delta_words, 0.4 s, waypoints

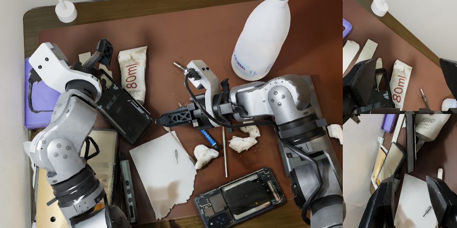R -8 641 206, -86 51 -1, 45 78 43, 38. L -145 595 309, -1 50 86, 70 -61 37, 79. Camera 712, 0 95 32, 100 0 0

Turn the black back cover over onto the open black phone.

R left 43 down 27 ccw 1 tipright 1 close 1 L right 0 tipaway 0 open 1
